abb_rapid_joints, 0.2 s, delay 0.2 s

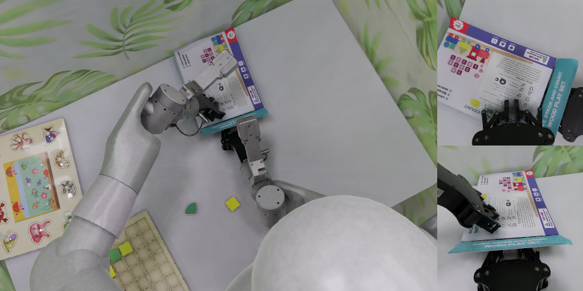R joints -11 11 -40 -94 20 5 -47, 417 -91 20, 90 -11 -42, -12 -99 0, 23. L joints -55 14 75 -70 -30 45 -30, 476 -65 51, 17 -49 -85, -95 -32 -1, 9. Camera 120 92 1124, 23 -11 -97, -44 -90 0
T_ROB_R: MoveAbsJ [-11.1,10.7,-39.7,-94.1,19.7,5.3,-47.1], vmax, fine, tool0;
T_ROB_R: g_MoveTo 23.0;
T_ROB_L: MoveAbsJ [-54.7,14.4,75.1,-69.5,-30.5,45.5,-30.3], vmax, fine, tool0;
T_ROB_L: g_MoveTo 8.6;

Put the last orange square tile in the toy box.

T_ROB_R: MoveAbsJ [-9.4,10.2,-39.3,-92.0,19.9,4.8,-46.2], vmax, fine, tool0;
T_ROB_R: g_MoveTo 12.2;
T_ROB_L: MoveAbsJ [-54.3,14.4,75.7,-69.1,-30.4,46.0,-30.3], vmax, fine, tool0;
T_ROB_L: g_MoveTo 9.8;
